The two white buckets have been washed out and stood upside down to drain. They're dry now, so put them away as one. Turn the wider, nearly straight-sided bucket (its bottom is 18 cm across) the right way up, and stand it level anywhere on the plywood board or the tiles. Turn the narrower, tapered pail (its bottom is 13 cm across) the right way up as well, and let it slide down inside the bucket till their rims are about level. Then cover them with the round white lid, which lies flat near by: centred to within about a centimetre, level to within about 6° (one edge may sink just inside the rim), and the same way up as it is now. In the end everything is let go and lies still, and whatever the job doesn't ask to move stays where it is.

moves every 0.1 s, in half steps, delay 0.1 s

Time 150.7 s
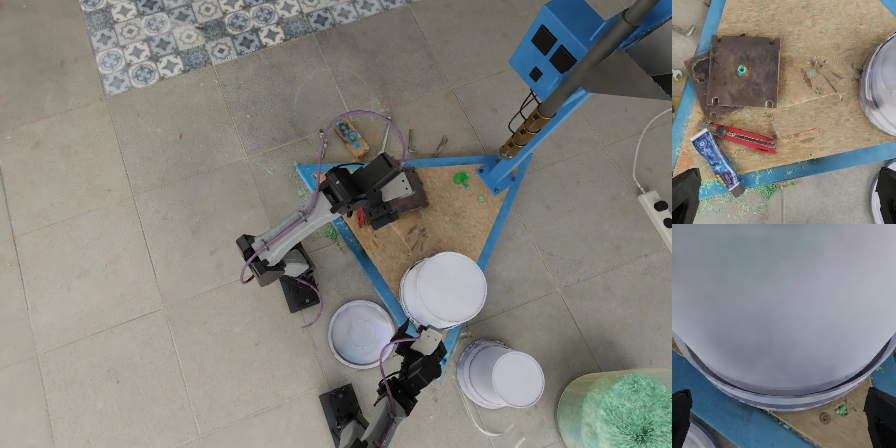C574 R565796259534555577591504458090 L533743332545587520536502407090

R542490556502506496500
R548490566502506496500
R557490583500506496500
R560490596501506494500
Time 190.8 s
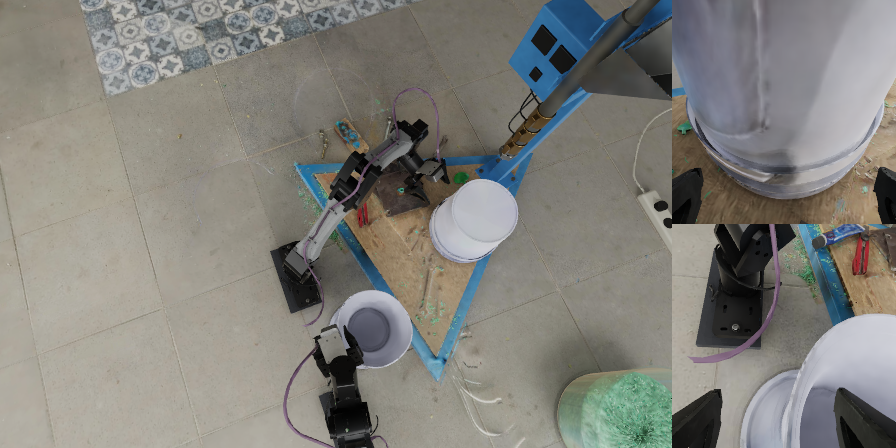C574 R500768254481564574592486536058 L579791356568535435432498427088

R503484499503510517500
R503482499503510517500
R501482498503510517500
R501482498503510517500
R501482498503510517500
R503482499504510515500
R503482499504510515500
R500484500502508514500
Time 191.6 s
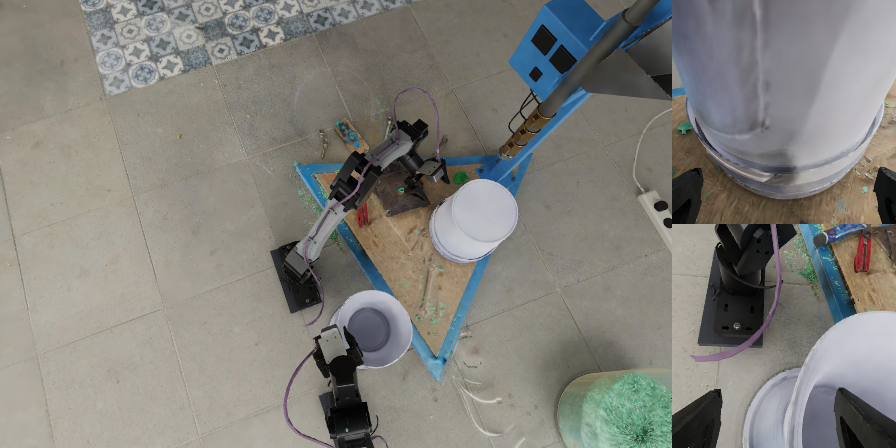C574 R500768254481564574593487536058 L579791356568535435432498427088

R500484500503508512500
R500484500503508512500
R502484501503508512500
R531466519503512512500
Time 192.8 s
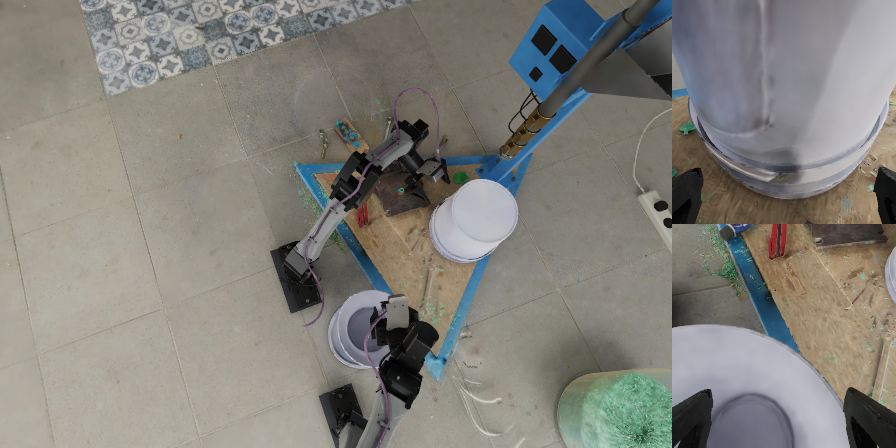C574 R543770273485565575599503517071 L579792356568534435431500428088

R648470570545478517507 L502496492490502493500
R648480565548478516509 L502498492489502495500
R649486559548478516506 L501498494489502495500
R646498556548478515508 L499496493489500495500
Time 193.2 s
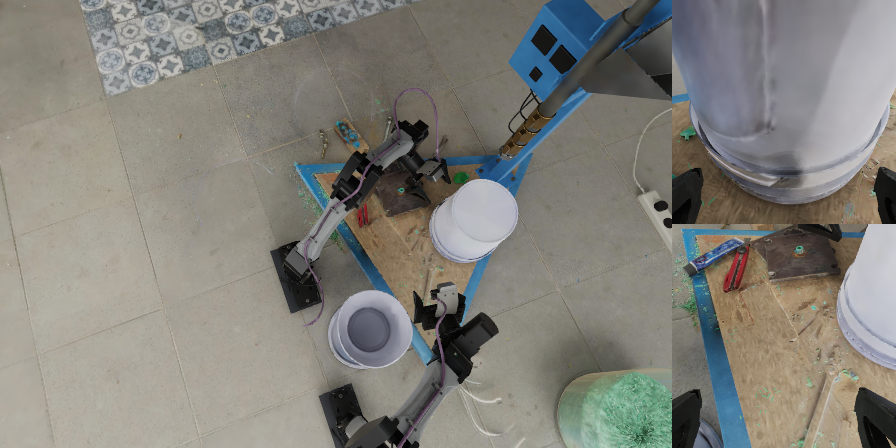C574 R568772283477553582597508522081 L580792356568532434431500428088

R646508556547480514505 L499492493489500495500
R643522554545480513505 L502492492489500495500
R638534554544480515500 L502494492489500495500
R626544552540480513500 L501494494489500495500
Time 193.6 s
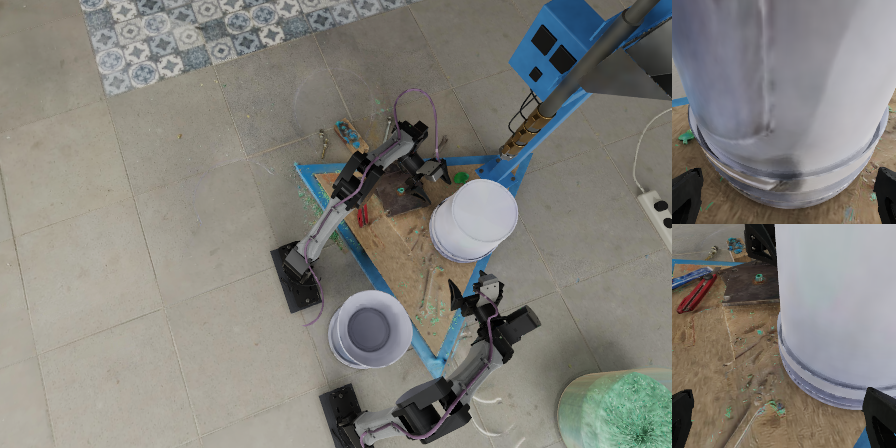C574 R594780294469536588595507530089 L580792356569529433430500428088

R615550551536482513500 L501494494490500493500
R579538552531484510500 L501492494490500493500
R550524553526488510500 L503492495490502493500
R519502529518492513500 L502494496491500496500
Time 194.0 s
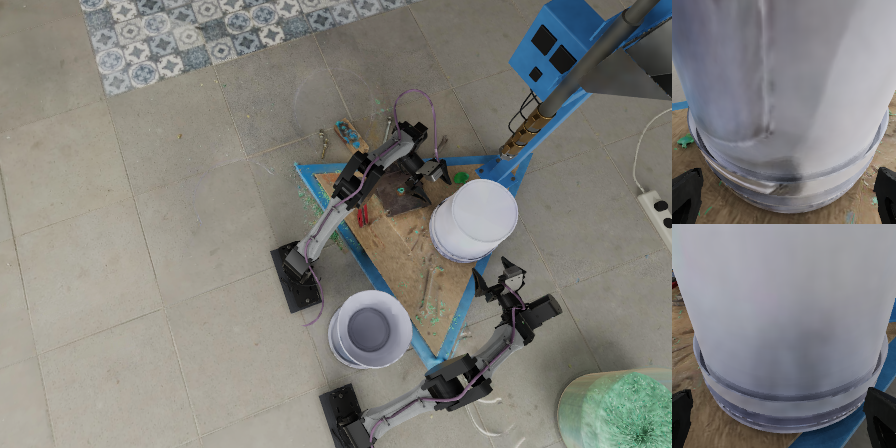C574 R615794305463520591593501537089 L580792356569526432430500429088

R507484512512494512500 L500494496492500498500
R496474503508494511500 L497494492491500500500
R496476500506494510500 L497494492491500500500
R496482498504494511500 L497494492492500498500
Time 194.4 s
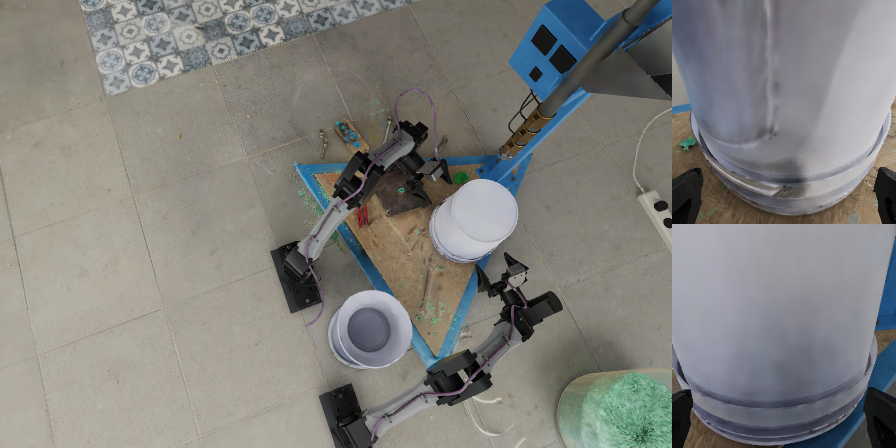C574 R616794307463516591593499538089 L581792356569526432430500429088

R495486496501496512500 L498494495494500499500
R495488496501496512500 L498494495494500499500
R494494495500496513500 L498494495494500499500
R494494495500496513500 L498496495494500499500
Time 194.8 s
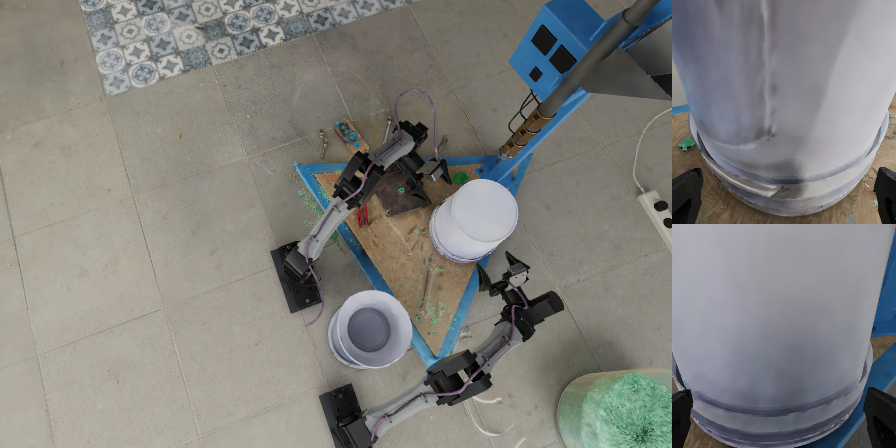C574 R617793308463515591592498538089 L581792356569525432430500429088

R494494495500496513500 L498496495494498499500
R494494495500496513500 L500496496494498499500
R492496494500496513500 L500496496494498499500
R494496495499496511500 L500492496494500499500
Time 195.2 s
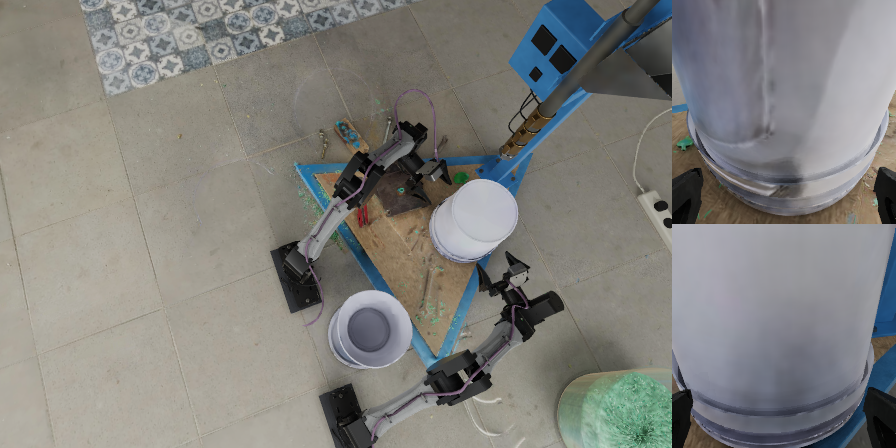C574 R616792308462515591592499538089 L580793356569525432430500429088

R495498496499496511500 L498492495494500499500
R495498496499498511500 L498492495494500499500
R495498496500498509500 L498494495494498499500
R495500496498498508500 L498494495494498499500
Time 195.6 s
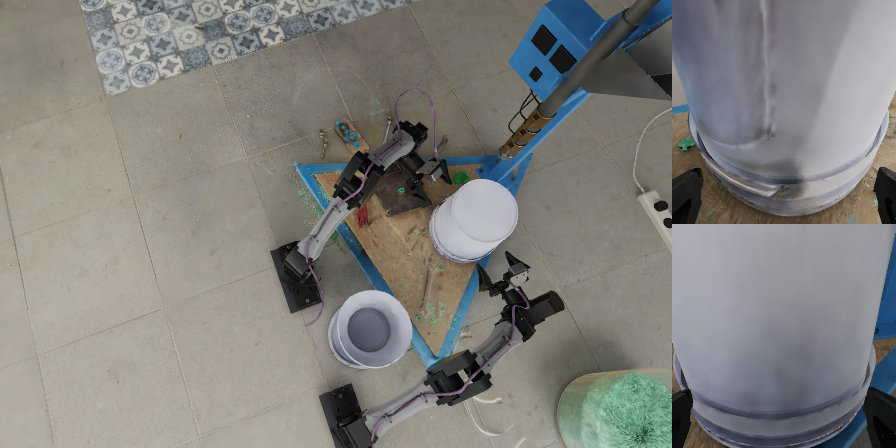C574 R616792308462514591592500539089 L581792356569525432430500429088

R495502496498498508500 L498496495494498499500
R494502495497498510500 L500490496494500499500
R495502496497498510500 L500490496494500499500
R495502496497498510500 L500488496494500499500
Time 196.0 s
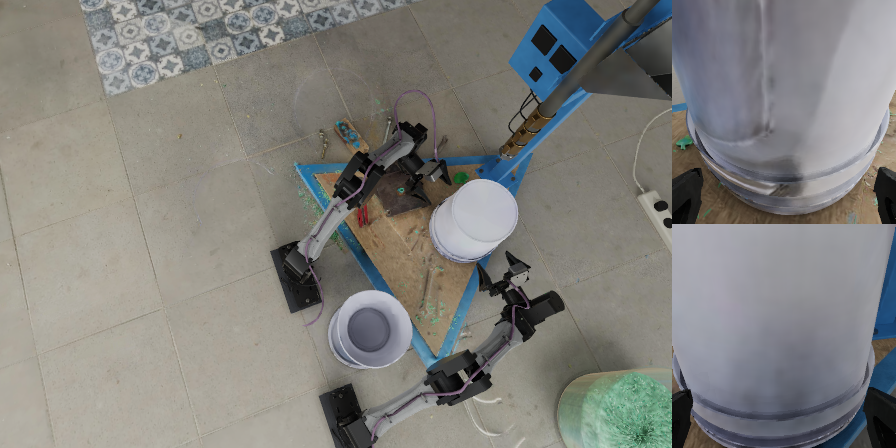C574 R616792308462514591592500539089 L581793356569525432430500429088

R495502496498498508500 L498494495494498499500
R496502494498498508500 L498496495494498499500
R495502496498498508500 L498496495494500499500
R495502496498498508500 L500490496494500499500
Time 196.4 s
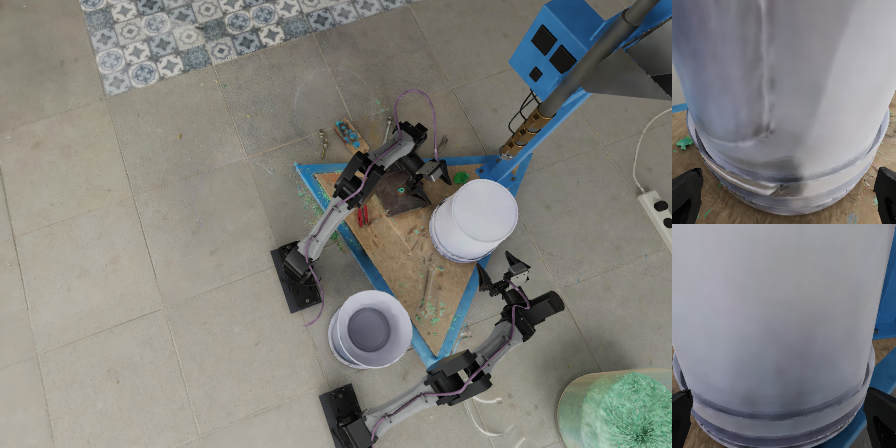C574 R616792308462514591592500539089 L580793355569525432430500429088

R496502494498498508500 L500488496494500499500
R495502496498498508500 L498492495494498499500
R495502496498498508500 L498496495493498501500
R495502496498498508500 L498496495494498499500
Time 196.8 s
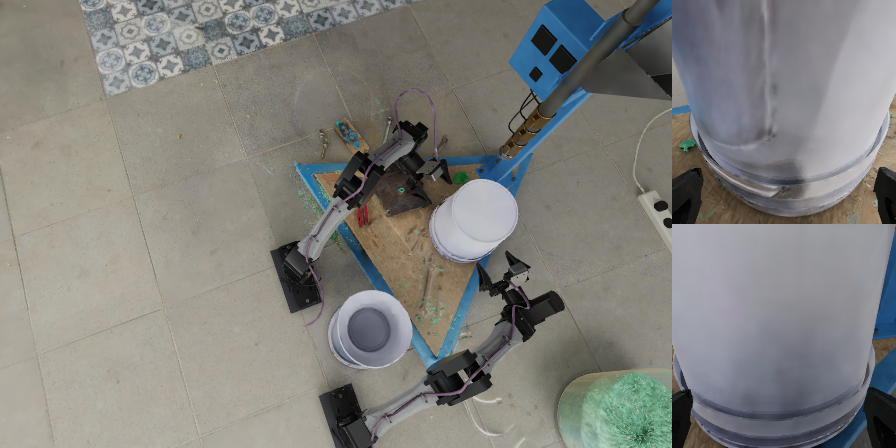C574 R616792308462514591592500539089 L581792356569525432430500429088

R496502494498498508500 L498492495494500499500
R496502494498498508500 L498492495494500499500
R490502511498498508500 L511490483494500499500
R484500528498498508500 L525492472494498499500
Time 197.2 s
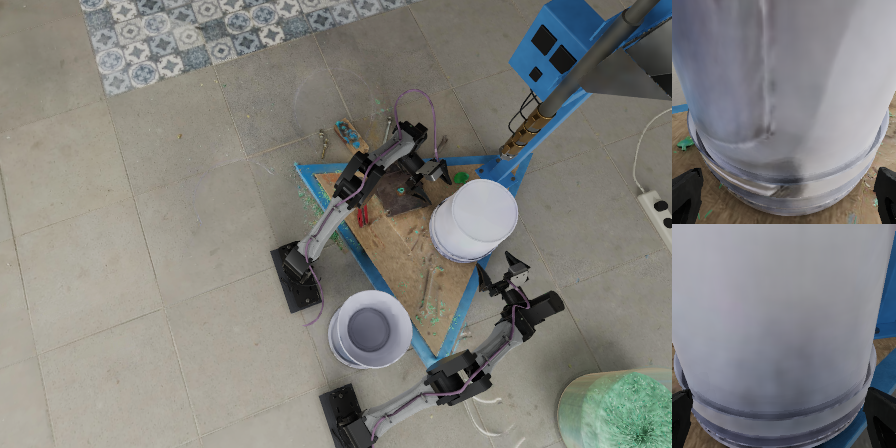C574 R616792308461514591592501539089 L581793356569525432430500429088

R481500535499498506500 L530492466494498499500
R482504538 L533478465
R486506529500500504500 L531456477503500490500
R492508521498500504500 L522450486501500489500
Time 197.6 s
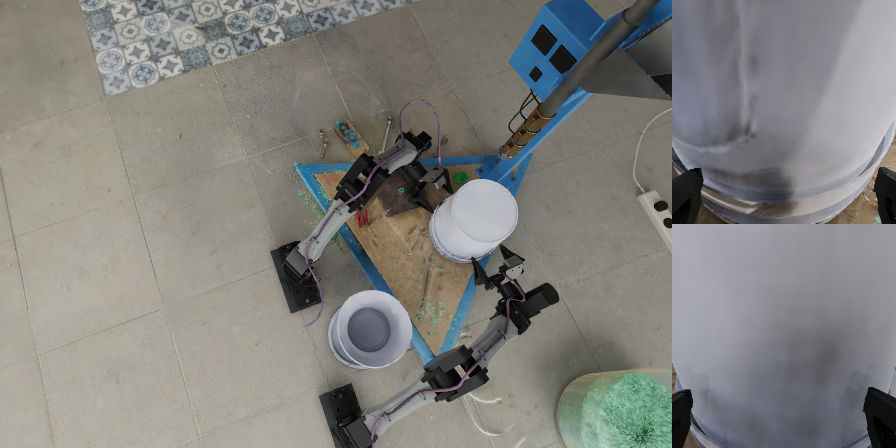C574 R611791313458513590591501542089 L584797350568525431430495429088

R493510514497500505500 L515452487498502490500
R483512516497498505500 L512458479495504491500
R477510520497496505500 L512458475495504491500
R472510522497494505500 L514458471495506493500
